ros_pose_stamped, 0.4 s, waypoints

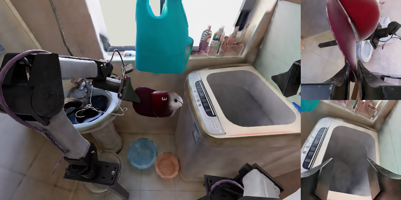R 244 -340 812, 97 20 -14, 23 -91 35, 60. L 272 127 624, 10 -93 -35, -53 -35 77, 12. Camera -107 5 1034, 68 11 -73, 13 -99 -3
right_pose: {position: {x: 0.2443, y: -0.3399, z: 0.8122}, orientation: {x: 0.726, y: 0.210, z: 0.653, w: 0.054}}
right_gripper: {position: 0.0604}
left_pose: {position: {x: 0.2717, y: 0.1266, z: 0.6245}, orientation: {x: 0.797, y: -0.202, z: 0.197, w: 0.534}}
left_gripper: {position: 0.0117}

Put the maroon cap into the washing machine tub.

right_pose: {position: {x: 0.2675, y: -0.2215, z: 0.7398}, orientation: {x: 0.613, y: 0.414, z: 0.664, w: -0.108}}
right_gripper: {position: 0.0599}
left_pose: {position: {x: 0.2717, y: 0.1265, z: 0.6246}, orientation: {x: 0.797, y: -0.202, z: 0.197, w: 0.534}}
left_gripper: {position: 0.0000}
